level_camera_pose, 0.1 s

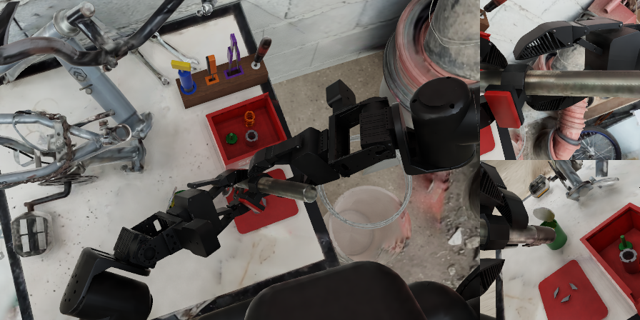R 42 835 164, -69 70 -20, 71 60 -37, 62. L 20 862 165, 78 36 51, 33 47 -82, 28. Camera 1041, 0 97 23, 100 0 0
R511709291431570480571560463062 L505715291578536551533547418028

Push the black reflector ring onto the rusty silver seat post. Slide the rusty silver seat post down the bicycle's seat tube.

R513706291431570480571560463062 L505716291578536551533547418010
